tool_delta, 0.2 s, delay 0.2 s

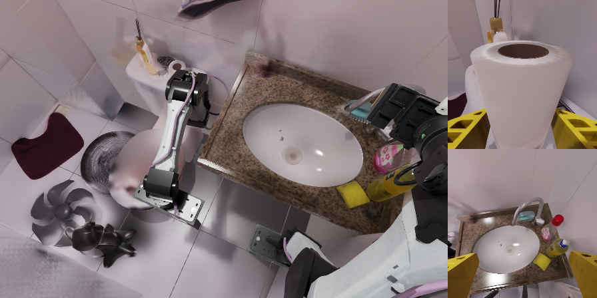R 305 352 190, 41 63 67, 85 0 -52, 94. L -179 918 672, -55 13 82, 83 2 55, 59. Camera 814, 0 93 36, 100 0 0

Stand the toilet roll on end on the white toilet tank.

R500500500500500500500 L504501500500501499495
